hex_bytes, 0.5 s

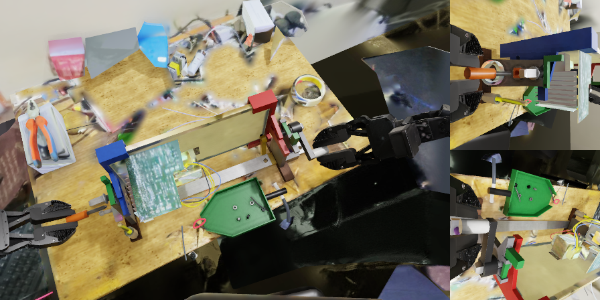R 217 675 297, -77 63 3, -33 -44 84, 20. L -336 704 149, 80 51 33, 38 1 -93, 16. Camera 823, 0 91 41, 100 0 0

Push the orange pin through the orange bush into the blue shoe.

800800800800800800FF683F7FA8437E481D801FFF
